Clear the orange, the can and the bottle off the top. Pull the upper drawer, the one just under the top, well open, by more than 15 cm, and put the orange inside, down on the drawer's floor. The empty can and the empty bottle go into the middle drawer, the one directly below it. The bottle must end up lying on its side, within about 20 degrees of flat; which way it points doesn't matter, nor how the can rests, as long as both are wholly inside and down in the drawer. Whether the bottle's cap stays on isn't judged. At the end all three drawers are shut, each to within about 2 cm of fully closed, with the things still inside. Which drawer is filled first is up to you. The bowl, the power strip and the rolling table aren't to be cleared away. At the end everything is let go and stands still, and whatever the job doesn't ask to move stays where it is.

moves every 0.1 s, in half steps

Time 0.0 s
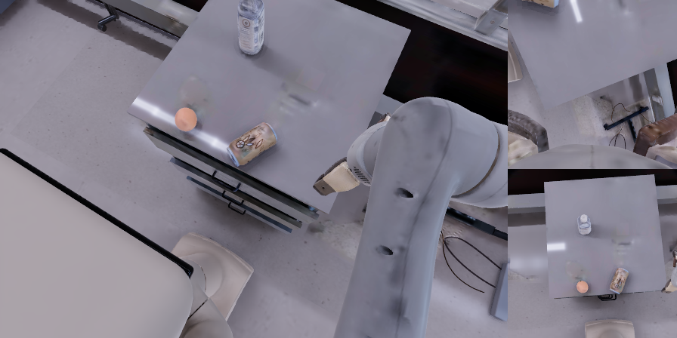C573 R549627300497593536431524432163e500592199

R489512490502508508492
R478524478506514515492
R470534465508520521484
R464538459508524525488
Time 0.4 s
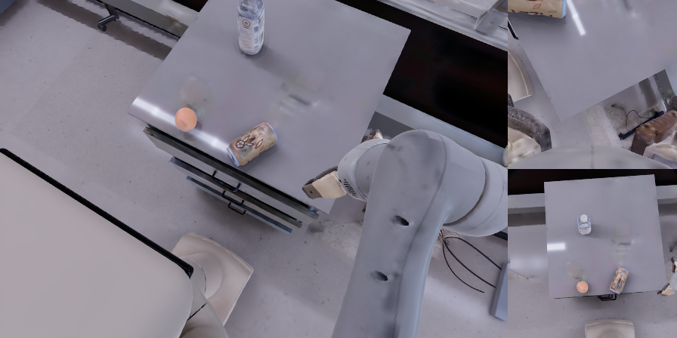C573 R543633296489591541421517441148e495591194

R463542457509524527481
R465542456507522528487
R465542456505522527481
R464542459505524527487
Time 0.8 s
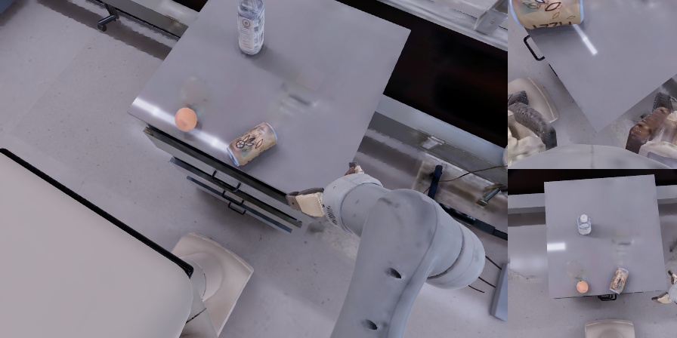C573 R535641288478585548411502455125e486591186

R461542458506524529481
R463544457504522530487
R464546463502520531481
R464546468502520531487
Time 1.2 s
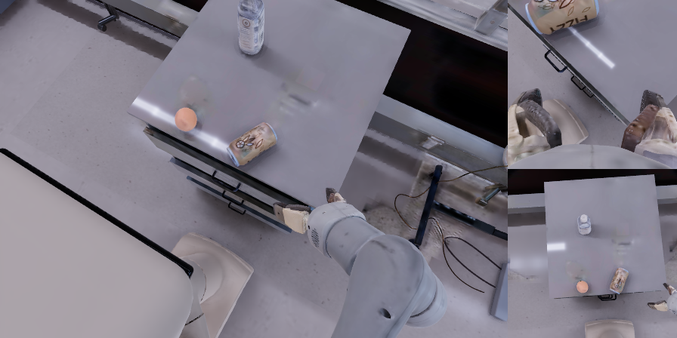C573 R527650281467576555407482469102e478591181

R465548472501520532481
R464548475499520533487
R463550480499518533481
R465552484499518533487
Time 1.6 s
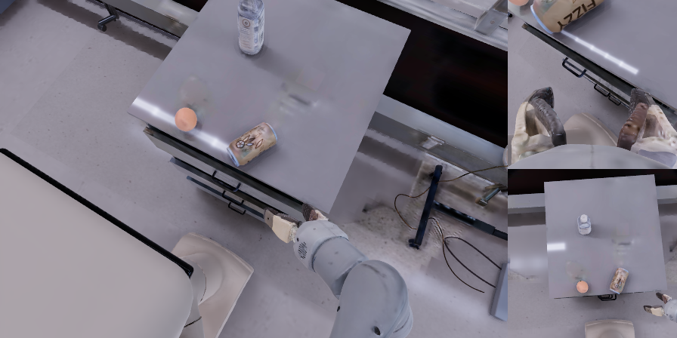C573 R519660277457567561410460481078e476591179

R466554490497516534492
R465554493495516535500
R465554500496514537500
R464556503496512537500
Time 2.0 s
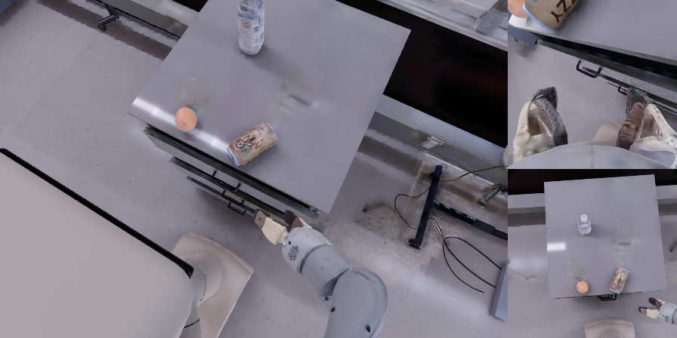C573 R512670276448556565422438491074e479592180

R465558507494512536500
R467558510494512536500
R467558515494510536500
R467560519494508536500
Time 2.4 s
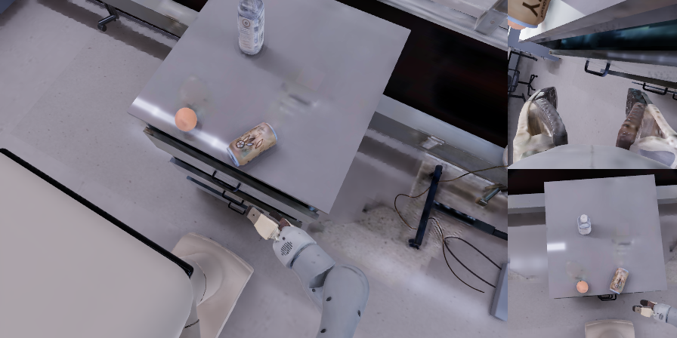C573 R505681279441544567440420500074e489594183

R467560522492508537500
R467560522492506537500
R467560522492504537500
R466560525490504538500
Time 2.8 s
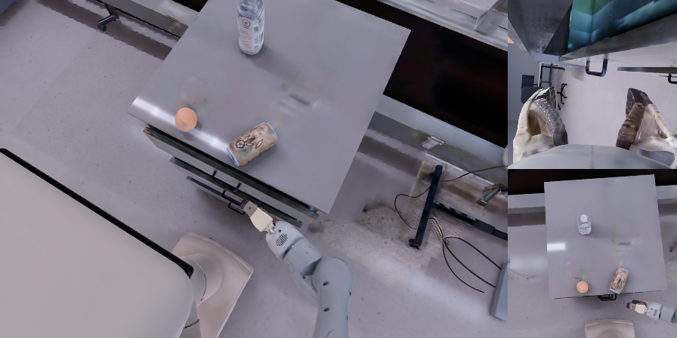C573 R499692284434531569463407507074e504600187

R461556528490502538495
R457550530490502538495
R455538534493500527500
R458528534495498515500
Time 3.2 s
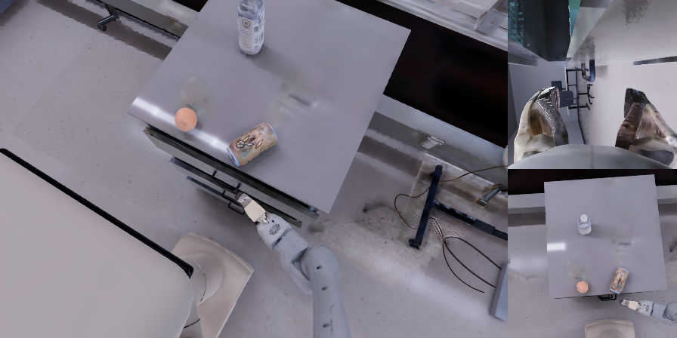C573 R491701291430521568484402513070e519608193

R467516527500498507500
R473508521
R475504520
R478502518
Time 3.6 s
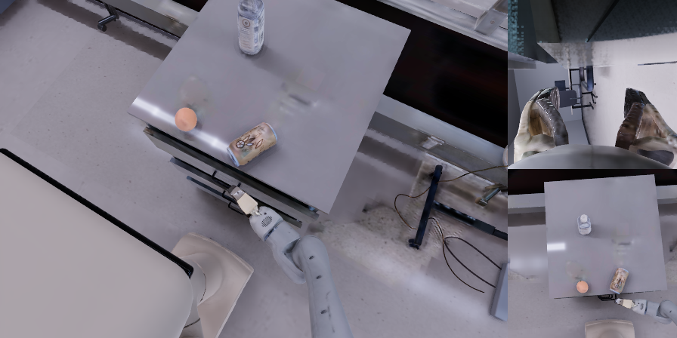C573 R486702295429519568486402513070e522611196

R481502516
R487500510
R488500507500500500489
R491500508500500500489
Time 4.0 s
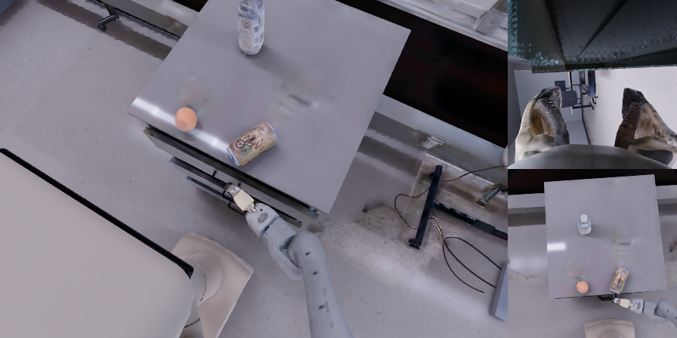C573 R483703297429519568486402513063e523611197

R491500508500500500494
R492500507
R491500505
R492500507
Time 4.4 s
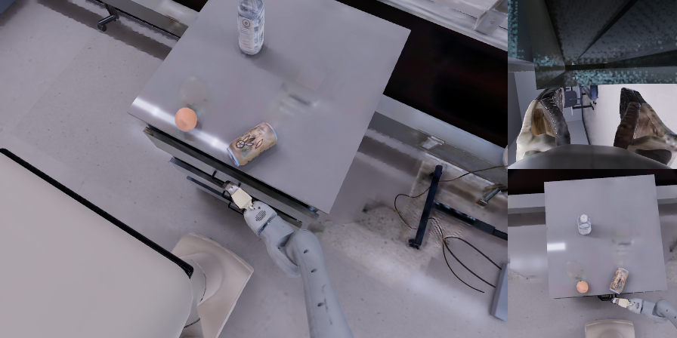C573 R482702299429519568486402513059e523612197

R492500507
R495500503500498500460
R496500500500498500460
R498500501500500500460
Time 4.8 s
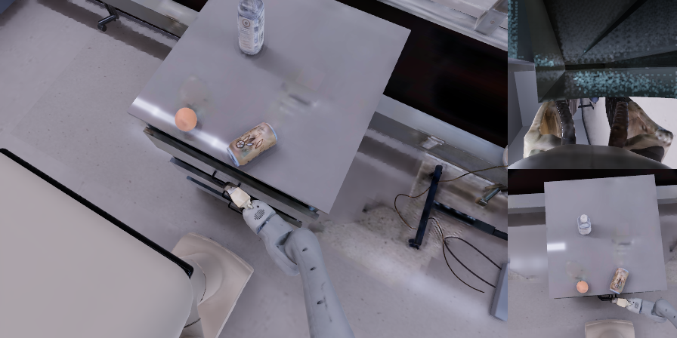C573 R481702299429519568486402513020e524612198

R500500500500500500473
R500500500500500500488
R500502500500500500492
R502502499500500500492
R500502500499500498492
hold
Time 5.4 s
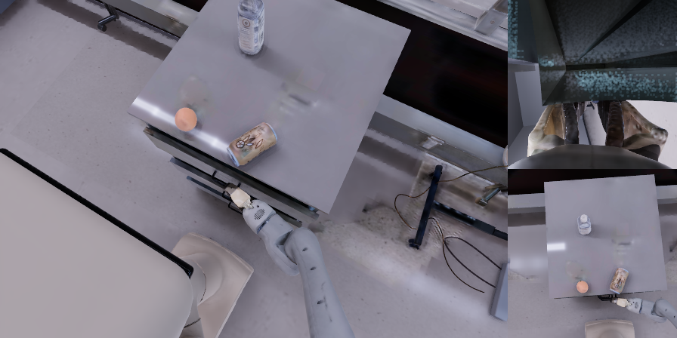C573 R481702299429519568487402513009e523612198

hold
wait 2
R492502482
R484500465
R472500445
